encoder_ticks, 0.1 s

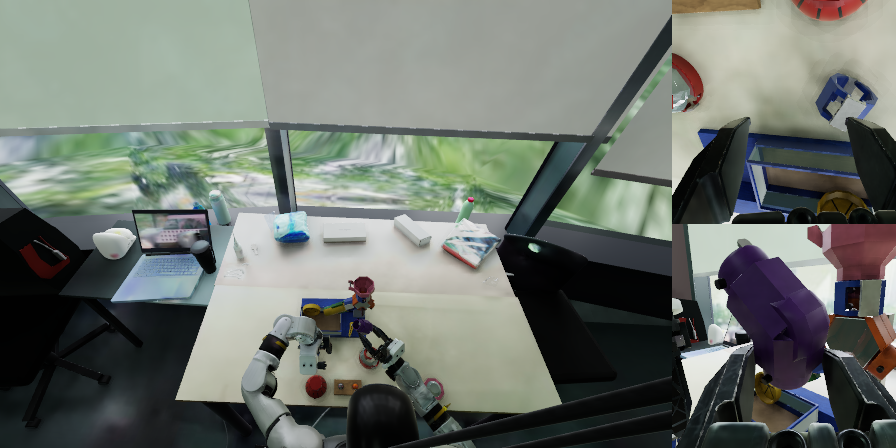R joints -22 -32 32 -9 36 -13 9, 322 0 172, 67 70 26, 72 -69 0, 36. L joints -69 56 -48 24 15 -71 -79, 287 134 90, 6 -22 -97, 4 98 -22, 54. Camera -73 66 1016, 70 4 -71, 6 -100 0
1794,1682,2416,1943,2455,1895,2148,36,1261,2691,1504,2317,2216,1243,1149,54

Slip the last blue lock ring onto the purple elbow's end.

1794,1681,2416,1943,2455,1895,2148,0,1209,2685,1423,2258,2291,1268,1155,55
